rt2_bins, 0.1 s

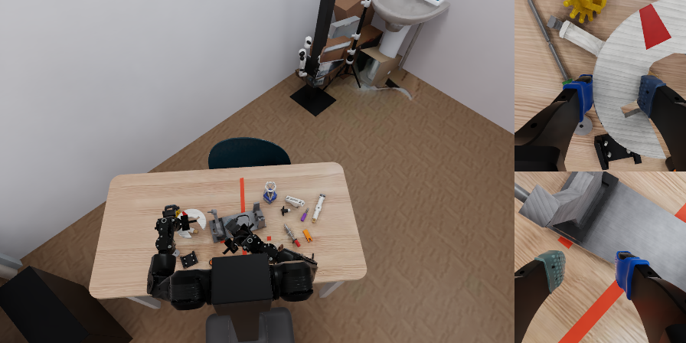R 268 45 83, 48 39 -79, 66 -75 3, 45. L 328 268 93, 32 2 -95, 11 -99 2, 39. Camera -162 -38 1334, 50 -3 -86, -8 -100 -1

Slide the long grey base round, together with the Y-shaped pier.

0 125 136 127 133 120 122 137 128 128 128 128 128 128 255
